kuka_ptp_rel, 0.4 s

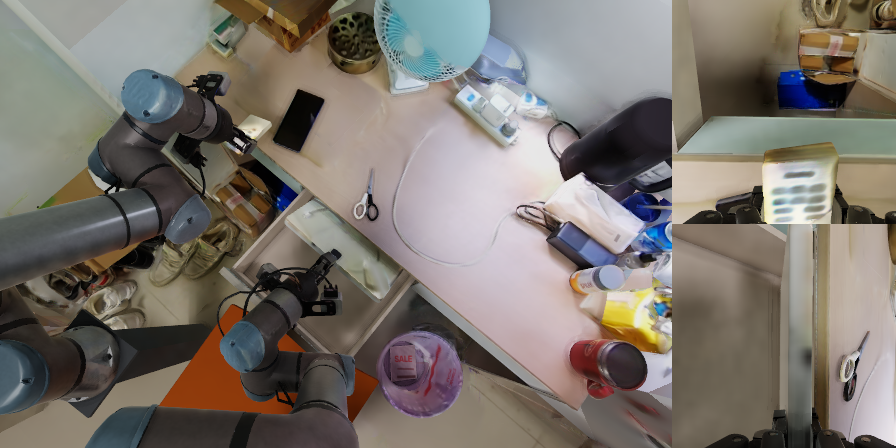R joints 120 -48 132 -221 -119 115, 483 -20 17, 79 -10 -60, 60 -8 80, 17. L joints 75 -74 119 -155 -87 -6, 593 299 89, 33 -4 -94, 13 99 0, 48. Camera 384 -91 874, 19 13 -97, 55 -84 0

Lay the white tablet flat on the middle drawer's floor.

R: PTP_REL {A1 -0.11, A2 2.06, A3 -0.47, A4 -0.76, A5 0.38, A6 0.27}
R: GRIP(0.0)
L: GRIP(7.8)
